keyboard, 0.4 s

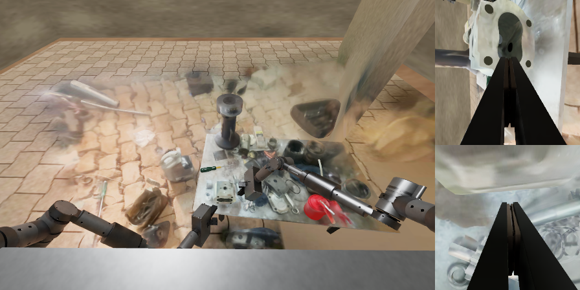R 119 873 441, -41 91 0, 8 4 100, 0. L -21 830 344, 42 45 79, -3 87 -48, 0. Base. Camera 919, 0 74 67, 100 0 0

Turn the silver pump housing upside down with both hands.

R> d3 r2 w1 q1 L> a19 w10 k9
